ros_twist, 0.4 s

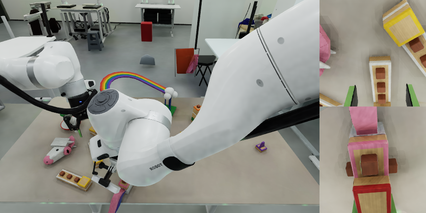R 282 75 47, 21 -8 -97, 38 93 1, 32. L 411 275 74, -23 -13 -97, 49 -87 0, 53. Camera -69 1 584, 79 -2 -61, -1 -100 2

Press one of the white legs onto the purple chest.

right_twist: {linear: {x: 0.000, y: 0.000, z: 0.000}, angular: {x: 0.00, y: 0.00, z: 0.00}}
right_gripper: {position: 0.001}
left_twist: {linear: {x: -0.018, y: -0.010, z: -0.070}, angular: {x: 0.00, y: -0.01, z: 0.00}}
left_gripper: {position: 0.053}
